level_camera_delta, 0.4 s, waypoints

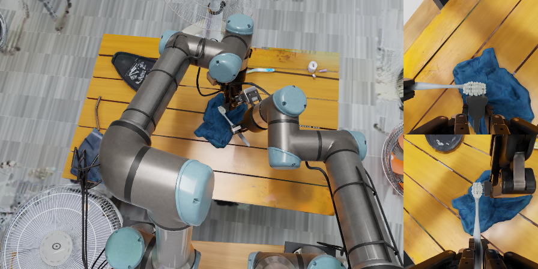R 44 1056 324, -37 93 6, 85 31 43, 11. L 20 1090 425, -8 93 -37, -51 28 81, 26. Camera 1207, -7 96 28, 100 7 0

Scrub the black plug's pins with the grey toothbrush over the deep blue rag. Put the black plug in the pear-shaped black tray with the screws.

R496501510500500500489 L500500500500500500475
